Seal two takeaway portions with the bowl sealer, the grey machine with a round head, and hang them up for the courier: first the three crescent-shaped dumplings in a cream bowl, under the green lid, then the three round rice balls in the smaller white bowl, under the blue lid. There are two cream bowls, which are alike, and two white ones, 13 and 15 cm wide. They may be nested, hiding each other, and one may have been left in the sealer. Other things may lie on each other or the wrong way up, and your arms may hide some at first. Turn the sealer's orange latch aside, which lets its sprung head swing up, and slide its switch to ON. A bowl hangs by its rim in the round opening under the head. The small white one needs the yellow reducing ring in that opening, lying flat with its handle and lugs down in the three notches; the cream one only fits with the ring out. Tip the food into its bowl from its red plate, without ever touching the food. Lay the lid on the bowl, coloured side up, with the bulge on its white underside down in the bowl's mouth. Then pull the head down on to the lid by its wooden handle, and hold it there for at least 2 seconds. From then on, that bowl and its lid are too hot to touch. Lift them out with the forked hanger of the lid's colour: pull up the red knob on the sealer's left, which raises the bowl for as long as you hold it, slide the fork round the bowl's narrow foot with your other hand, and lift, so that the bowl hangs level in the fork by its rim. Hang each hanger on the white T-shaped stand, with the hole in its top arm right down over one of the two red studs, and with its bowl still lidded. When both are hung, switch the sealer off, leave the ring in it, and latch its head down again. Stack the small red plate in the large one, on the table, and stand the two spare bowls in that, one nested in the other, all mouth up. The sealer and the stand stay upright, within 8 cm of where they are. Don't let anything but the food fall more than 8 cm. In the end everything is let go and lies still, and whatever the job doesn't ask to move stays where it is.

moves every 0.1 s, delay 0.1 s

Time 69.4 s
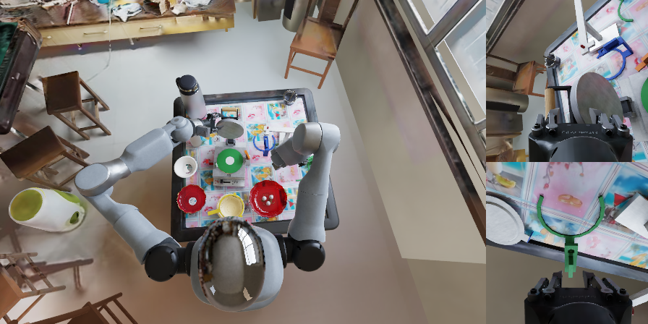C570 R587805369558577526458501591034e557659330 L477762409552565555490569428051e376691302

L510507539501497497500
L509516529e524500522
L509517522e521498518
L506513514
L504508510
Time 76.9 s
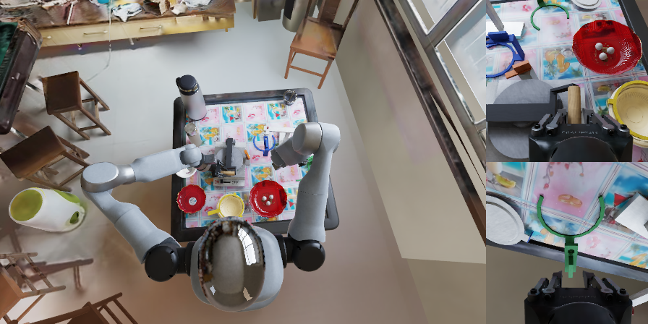C570 R587805369558577526458501591034e557659330 L480802348550587502497504400028e376689303

L503456521511501499500
L502455526512500499500
L501455535513500499500e500476493
L502453544514500500500e504476496
L502457552515500500500
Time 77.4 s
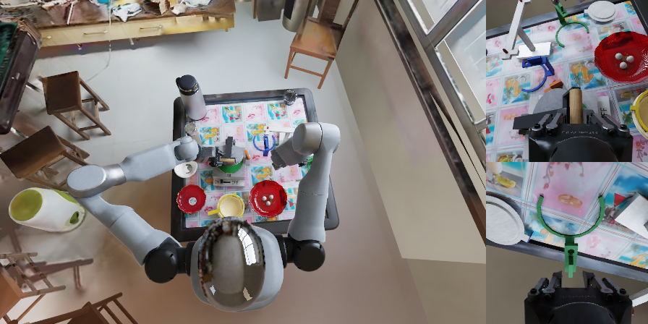C570 R587805369558577526458501591034e557659330 L481781361551584519497524403028e374680298

L502461557515500499500
L501468561515499499500
L501473564515499499500
L501481565515499499500
L501488566515499499500
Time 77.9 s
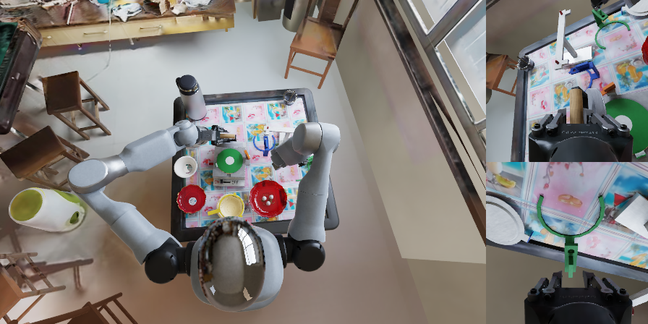C570 R587805369558577526458501591034e557659330 L483765390552576539496548412028e379676302

L500497564514499500500
L500502563513499500500
L496502550511499499500
L492500538510499499500
L486491513506499500500
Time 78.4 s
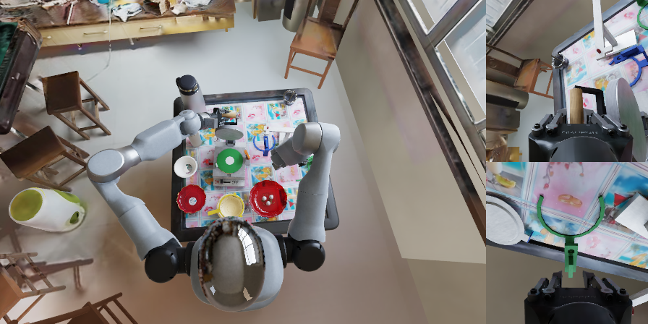C570 R587805369558577526458501591034e557659330 L483764418552565555497566425028e386681310

L483484493
L487483488
L494490491
L499498494
L498498498
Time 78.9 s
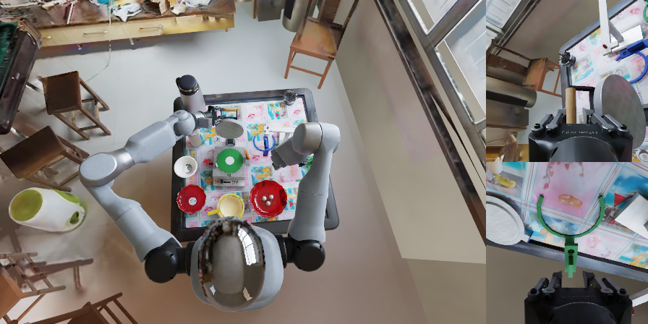C570 R587805369558577526458501591034e557659330 L478759417552563558498569428028e382680306

hold
hold
hold
hold
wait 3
R502501501497500505500 L491506490494500500518
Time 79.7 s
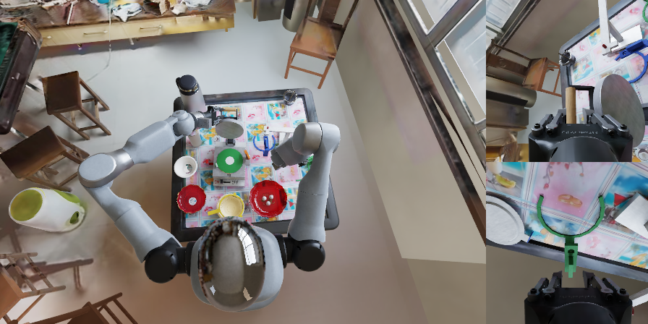C570 R587805369558577526458501591034e558658329 L478759417552563558498569428028e381679306

R504501502495500510500 L483512479489500499518
R511498506493502518500 L472522469484500499513
R513498506490502524500 L467531461481500499500
R519495509489502527500 L468541464482500499500
R519496509488502529500e569508475 L471547470484500499500
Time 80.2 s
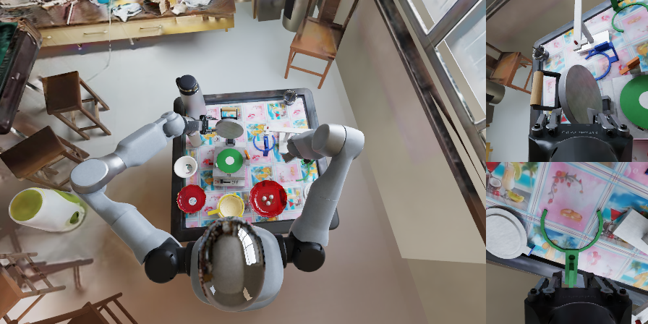C570 R588807368531594513456502590034e573654323 L466770402553575540498549413044e377680301

R520496511488503530500e568524479 L473554471484500499500
R519497513488503530500 L472554472484500499500
R518499513488502529500 L471554472485499499500
R520500513489502527500 L471554473485499500500
R519501512492502520500e528559501 L472554472485500500500
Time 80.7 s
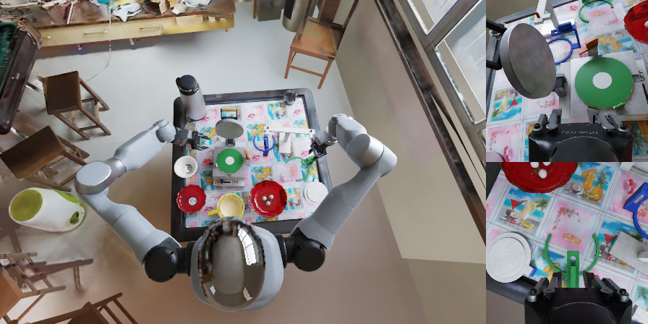C570 R592805370477596486456502590034e599668317 L454796385555582517497523403044e375688301

R517502511495502513500e528557494 L473553474485500500500
R507501509498502509500 L477544478488499500500
R504501507500502505500 L481535484491499500500
R502500503 L489520491495500499500
Re508510494 L494512496497500500500
